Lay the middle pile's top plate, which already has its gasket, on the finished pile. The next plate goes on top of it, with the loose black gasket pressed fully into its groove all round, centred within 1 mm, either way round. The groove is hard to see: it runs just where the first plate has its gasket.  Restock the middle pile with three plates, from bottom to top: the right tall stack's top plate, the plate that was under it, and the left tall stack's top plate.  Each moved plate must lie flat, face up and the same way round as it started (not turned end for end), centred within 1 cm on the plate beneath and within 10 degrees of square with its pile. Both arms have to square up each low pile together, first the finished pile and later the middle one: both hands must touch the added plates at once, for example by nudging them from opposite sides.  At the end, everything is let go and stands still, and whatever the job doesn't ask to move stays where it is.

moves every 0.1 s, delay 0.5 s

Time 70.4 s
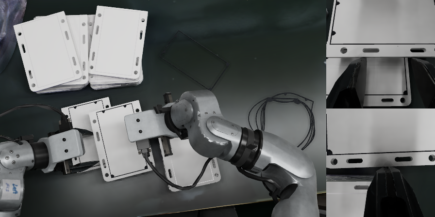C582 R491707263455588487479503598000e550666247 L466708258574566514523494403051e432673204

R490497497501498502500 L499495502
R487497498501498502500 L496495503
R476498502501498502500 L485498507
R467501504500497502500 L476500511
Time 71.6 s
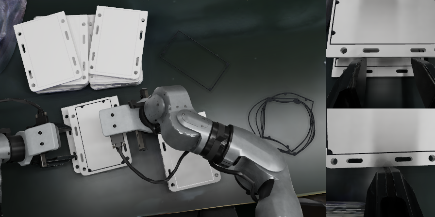C582 R478711267454588488480503598000e538666249 L454711261573567513522494403051e430670209

R494503497501497501500 L498503502e496493505
R498504499501498500500 L497500501501499499500
R503502500501499499500 L494499501
R506501501 L491498500500498500500
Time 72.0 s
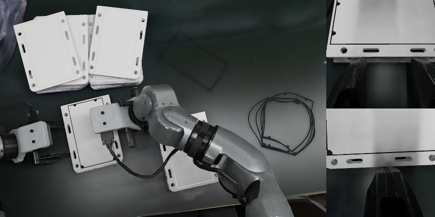C582 R474717268455588488480504598000e532666248 L450717262574566514522495403051e432671214

R506496500 L490494500
R506493500 L492489501
R503488499 L493484502
R501484499 L495481502
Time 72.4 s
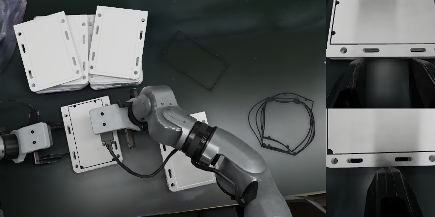C582 R473718268454588487479504598000e531667248 L449719262574566513522495402051e431670215

R500488500 L495485502e491488497
R499493500 L496491503e494491499
R500498500 L496497503
L497497503
